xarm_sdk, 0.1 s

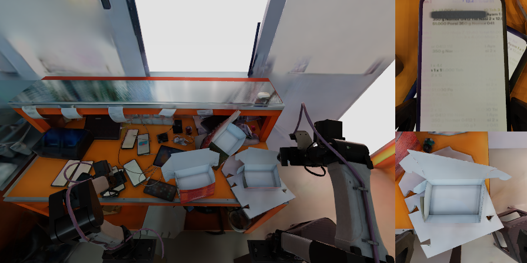R 274 -354 311, 50 0 -87, 0 -100 -1, 90. L 293 479 30, 41 30 -86, 58 -81 -1, 79. Camera -74 18 846, 67 1 -74, 1 -100 0
right.set_servo_cartesian([274.0, -354.1, 311.4, -179.7, -29.9, -0.2])
right.set_gripper_position(850)
left.set_servo_cartesian([292.5, 479.4, 29.9, -179.4, -30.5, 35.3])
left.set_gripper_position(754)

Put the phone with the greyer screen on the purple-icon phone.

left.set_servo_cartesian([294.2, 479.2, 31.5, -179.5, -30.6, 35.5])
left.set_gripper_position(650)
